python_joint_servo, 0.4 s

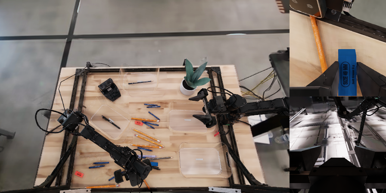R joints 0 21 1 36 -3 5, -13 -205 273, -7 96 29, -99 -9 6, 80. L joints -33 128 91 -35 15 35, -304 70 35, -40 -14 -91, -33 94 0, 19. Camera -307 7 1033, 42 1 -91, -1 -100 -2
right.servo_j([0.003, 0.362, 0.018, 0.620, -0.061, 0.090])
right.gripper.move(0.080)
left.servo_j([-0.575, 2.232, 1.593, -0.605, 0.269, 0.613])
left.gripper.move(0.019)

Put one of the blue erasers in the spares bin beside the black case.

left.servo_j([-0.246, 2.115, 1.690, -0.772, 0.203, 0.390])
left.gripper.move(0.000)
